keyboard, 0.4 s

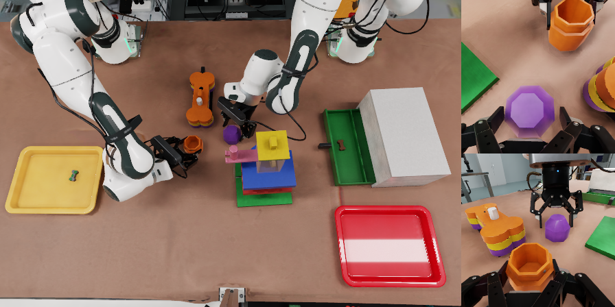R -166 993 412, 63 45 64, 71 0 -70, 71. L -16 1016 470, -33 88 -33, -71 0 71, 88. Camera 1039, -2 93 35, 100 2 0

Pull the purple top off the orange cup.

R> a1 s1 x40 L> d22 r61 w19 i1 x1
